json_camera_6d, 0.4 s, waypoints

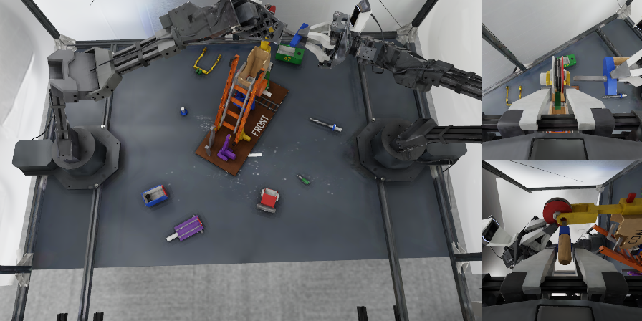R 147 -294 780, -96 -26 11, 3 31 95, 20. L 47 -325 768, 35 -33 88, 86 48 -17, 16. Camera 968, -1 -30 -95
{"right": {"position": [0.147, -0.294, 0.780], "rotation": [0.283, -0.914, 0.291, 0.029, 0.311, 0.950], "gripper": 0.020}, "left": {"position": [0.047, -0.325, 0.768], "rotation": [0.366, -0.813, -0.453, 0.860, 0.481, -0.168], "gripper": 0.016}}

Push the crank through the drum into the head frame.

{"right": {"position": [0.147, -0.294, 0.779], "rotation": [0.282, -0.914, 0.291, 0.029, 0.311, 0.950], "gripper": 0.000}, "left": {"position": [0.048, -0.319, 0.776], "rotation": [0.382, -0.816, -0.435, 0.860, 0.486, -0.156], "gripper": 0.000}}
